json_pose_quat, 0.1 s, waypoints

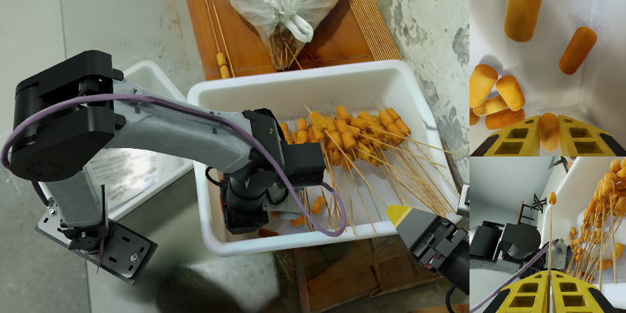R 208 -119 187, 32 93 -17, 31 -27 -91, 2. L 140 94 43, -13 4 -99, -81 -58 8, 14. Camera -78 -16 802, 38 21 -90, 47 -88 0
{"right": {"position": [0.208, -0.119, 0.187], "rotation": [0.602, -0.765, -0.021, -0.228], "gripper": 0.002}, "left": {"position": [0.140, 0.094, 0.043], "rotation": [0.014, 0.887, -0.457, -0.066], "gripper": 0.014}}

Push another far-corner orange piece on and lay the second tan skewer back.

{"right": {"position": [0.208, -0.119, 0.188], "gripper": 0.001}, "left": {"position": [0.162, 0.094, 0.113], "rotation": [0.023, 0.860, -0.509, -0.030], "gripper": 0.010}}
